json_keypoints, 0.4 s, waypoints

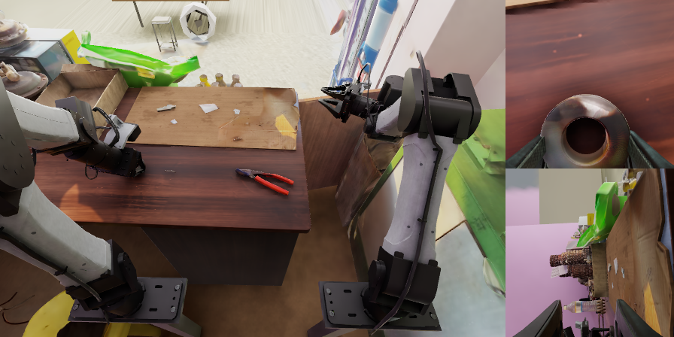R 548 -207 85, 50 87 -2, -3 0 -100, 36. L 315 330 20, 44 -9 -89, -19 -98 1, 51. Camera -96 -8 543, 62 2 -79, 2 -100 -1
{"right": {"points": [488.7, -311.0, 87.1, 549.3, -207.0, 113.0, 547.5, -206.9, 57.5]}, "left": {"points": [262.9, 341.3, 127.4, 308.6, 295.5, 20.3, 322.2, 364.9, 19.8]}}

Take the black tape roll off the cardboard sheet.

{"right": {"points": [488.0, -310.8, 87.9, 548.2, -206.6, 113.5, 546.6, -206.6, 58.9]}, "left": {"points": [262.0, 341.1, 128.7, 311.2, 311.4, 21.6, 318.6, 348.7, 21.4]}}
